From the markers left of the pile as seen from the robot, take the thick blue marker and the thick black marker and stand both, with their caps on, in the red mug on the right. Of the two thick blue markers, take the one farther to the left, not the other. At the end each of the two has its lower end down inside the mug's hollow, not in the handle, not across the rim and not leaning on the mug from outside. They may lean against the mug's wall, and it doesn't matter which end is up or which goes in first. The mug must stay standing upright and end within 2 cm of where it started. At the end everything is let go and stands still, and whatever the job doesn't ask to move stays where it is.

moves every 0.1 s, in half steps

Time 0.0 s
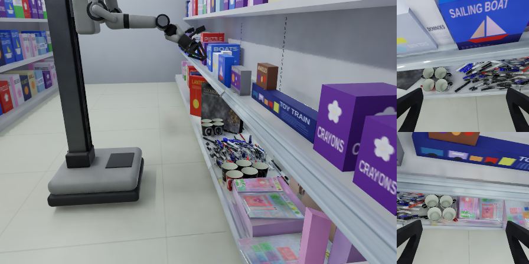C520 R508535611576565494512478403089e391484607 L492537746573566521511519402089e376485724

R522518499 L488520513502504502460 B500500502
R541544497 L479538524504508504460
R550548488 L473550527505510507471
R556538482500502500500 L473548527505508507492
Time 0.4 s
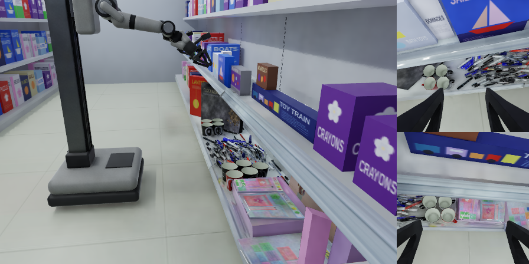C520 R516544608575566493511478403089e401479611 L489544749572567519506521402044e375484726

R544526483 L482534518504506504500
R540526483502504500500 L484528516504508504500
R537524474 L486530516504508504500
R527522491502502500500e561474543 L488520513504506502500
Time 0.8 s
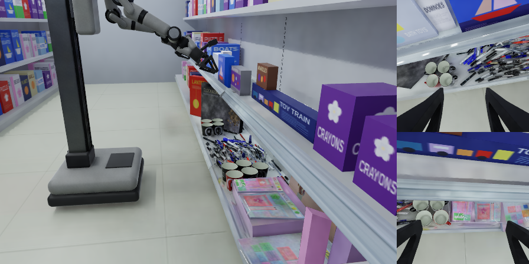C520 R521549601574566490507478403089e416468616 L486549753571568518502524403044e373484729

R529520497e525522525 L491524509502506502500
R526528515504498500500 L496522504
R512532503 L496520504
R497548477502506502500 L493528505502506502500
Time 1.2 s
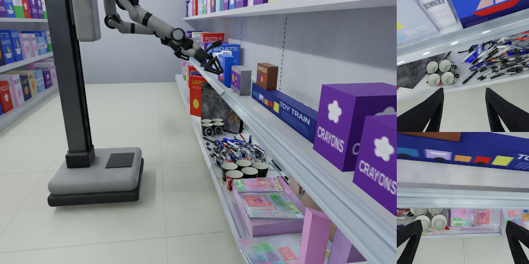C520 R527551600575565490507477403089e420472619 L485551755570569518499526403044e370492732

R487558458502508502500 L484540512504510504500
R485558456502508502500 L482542514504510504500
R484560448500508502500 L482546512503510506500
R484564444500510502500 L486542513505510507500
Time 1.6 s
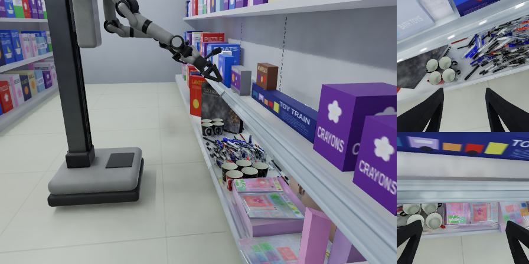C520 R526559592575565486502478403089e420480617 L482558758569571516492529405044e367499737

R484560450500508502500 L490538513505510505500
R482562448500508502500 L489540511505512505500
R480566447502510502500 L487542511505512507500
R480562447502510502500 L487542509505512507500
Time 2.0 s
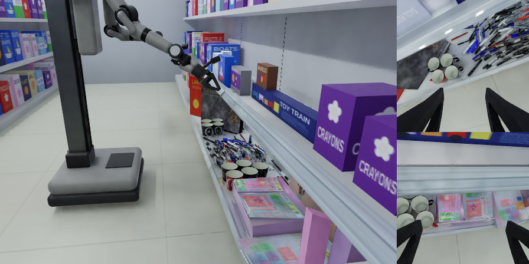C520 R524567582574564482496477403089e419489614 L480563761567573514484532407044e365505742

R476564447502510502500 L489544509505512507500
R474568447502510502500e487568486 L489544509505512507500
R474566451502510502500e487566486 L489540507505512507500
R472568448500510504500 L491540505505514507500
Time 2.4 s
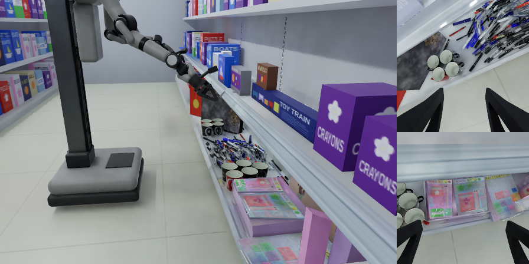C520 R521577573573564477489478403089e418499611 L477570764565575512476535409044e364510746

R474566447500508504500 L491544505507514509500
R474562449502508502500 L491542505507512507500
R470564446502510502500 L494540503505514507500
R470566448502510502500 L496538504507514507500
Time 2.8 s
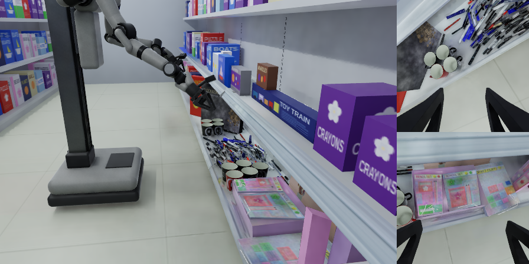C520 R517585563572564473483478404089e417508608 L475578765562578510467537413044e363515751

R470564450502510502500 L495538505507514507500
R468566448502510502500 L498538500507514507500
R468566448502510502500 L496538504507514507500
R466566450502508504500e487566486 L498534500505514505500
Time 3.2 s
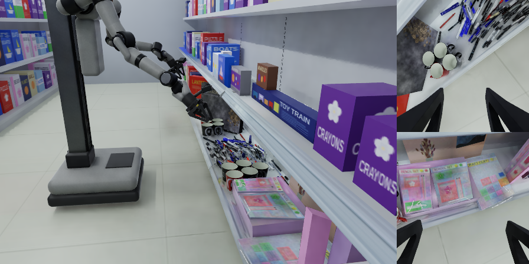C520 R513594553570564468477478405089e416517605 L473584767559581509458539418044e362520755

R465566452500508502500e485566488 L498538504507514507500
R463568451500510502500 L498542502509516509500
R466562450500510502500 L500536500507516507500
R466560448500510502500 L500534500507514505500
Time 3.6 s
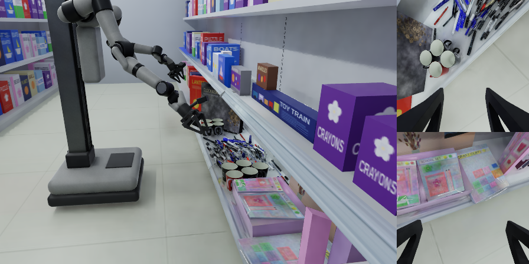C520 R508603544568564464472478407089e414527602 L472591768555583508449541424044e363524759

R462564449502510502500 L500538500507516507500
R459566453502510502500 L498540496505516507500
R455568452502510502500 L500538500507514507500
R457568453502510502500 L500538500509514507500
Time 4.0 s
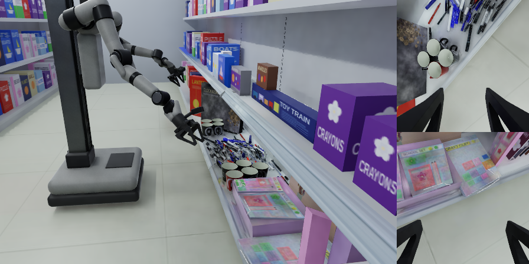C520 R502612534565565459465478409089e412535599 L472597768551585508440542432044e364528761

R459564453502510502500 L502536496507514507500
R459564453500510502500e484566486 L502536498507514507500
R457566453500510502500e482568486 L502538496507516507500
R453566454500510504500 L503538494507516507500
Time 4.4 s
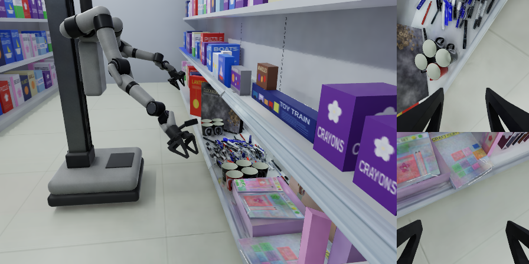C520 R495622526562565456460478411089e410545596 L472604769548587508432542440044e365533764

R455562454502510502500 L501538494507514507500
R453562452502512502500 L503538494507514507500
R453562452502512502500 L505536495507516507500
R453564456502510502500 L505538493505516507500
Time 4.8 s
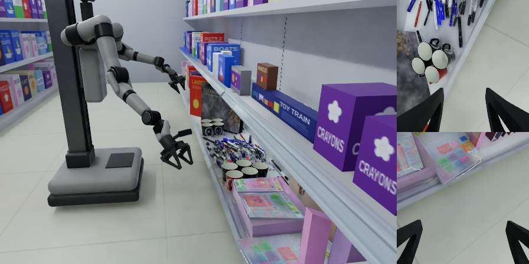C520 R489630516559564451453478414089e408554593 L472610768544589508425541448044e366538765

R447570457502510502500 L503538494507514507500
R446568459502510504500 L502538496507512509500
R448568460502510504500 L503540494507514509500
R450564460502510502500 L507538495507514507500
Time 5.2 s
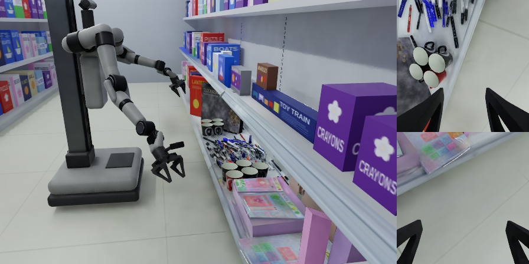C520 R480640509555565448448478417089e406563591 L472616767540591508419540458044e368543766

R449562458502512500500e481568492 L504538496507512507500
R449560458500512500500e481570494 L502542496507512507500
R446566461502510502500 L504542496507512507500
R450562464502508502500 L505542493505512507500
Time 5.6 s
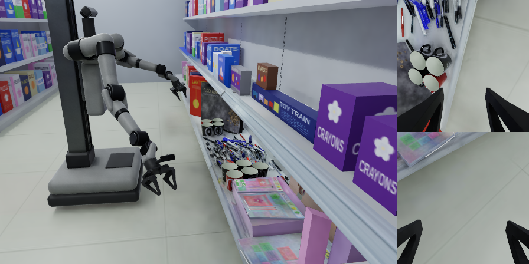C520 R471649501552565444441479422089e404574589 L473623766537592509414538466044e370550766

R448562464502510504500 L505540493505512507500
R444562461500510504500 L505542495507512509500
R444562465502510502500 L505542493507512509500
R439568467502512502500 L507542493507512507500
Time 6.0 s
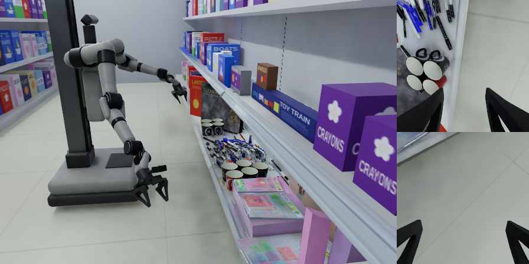C520 R463658493548565440437478426089e401583586 L474629765533594511410535475044e372557766

R441566467502510502500 L509540489505512507500
R444560465500510500500e479564489 L509540489505510507500
R440558463500512500500e479566491 L509542489505510507500
R439562469502510502500 L508544487505512507500
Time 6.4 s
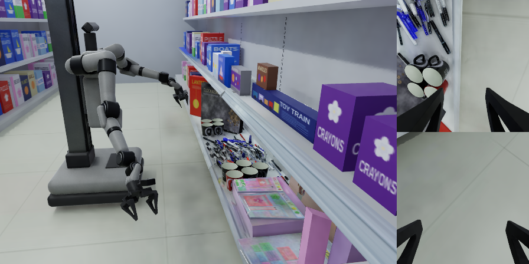C520 R452668487543565437432478431089e398592584 L476635763530594512407532484044e374565766

R445560469502510502500 L507544489505510507500
R445558469502510500500 L510542487505510507500
R439560471502512502500 L512540485505510505500
R442562477502510502500 L510542485505510505500
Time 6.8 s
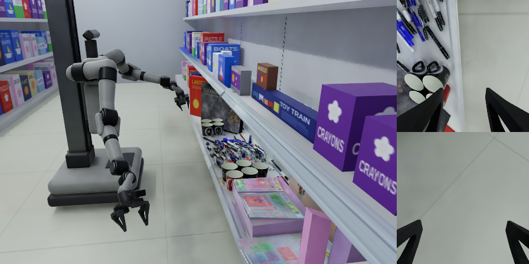C520 R444677482540565435427479435089e396600581 L478642760528595514405530491044e376572765

R459544485502506502500e476510465 L505530491504506504500
R439536471497508506500 L505526489501504506500
R431532456496512504500 L513526489504506504500
R435552468500512500500 L514536486505510505500
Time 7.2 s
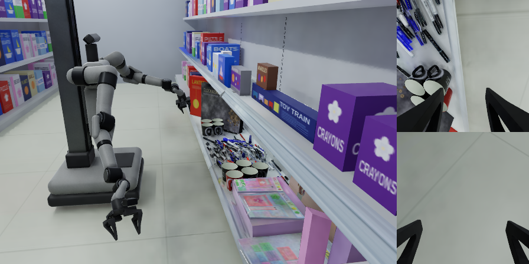C520 R435682476536565433424478439089e392604577 L480646759527595516404527496044e379578764

R432564476502512502500 L509546479503510506500
R432566480502512502500 L510546481503508506500
R434562480500510502500 L514542484505508505500
R434556476500510502500 L514540482505508505500
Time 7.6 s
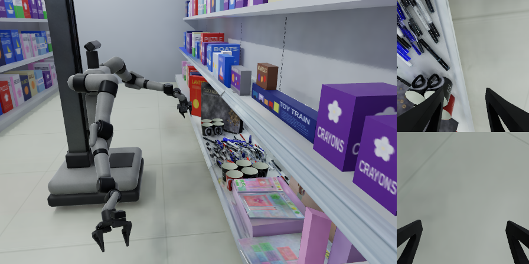C520 R424693473530565431420478445089e389614575 L482653755524596517403524502044e382587763

R434556476500510500500 L514542480504506504500
R436558478502510500500 L514542482504506504500
R434560482502512500500 L514542480504506504500
R434560482502512500500 L514542480
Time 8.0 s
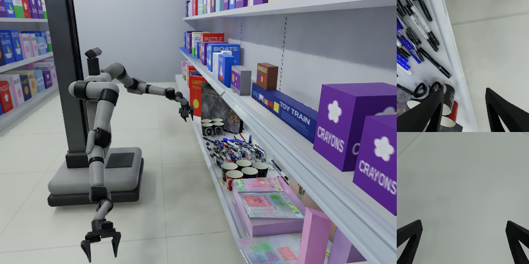C520 R413701469525565429416479451089e387623574 L485660752523596518403522506044e385596761

R433560484500510502500 L517542478502504502500
R431560484500510502500 L516542480
R429560486502512502500 L517544478
R433556486502510500500 L517542476
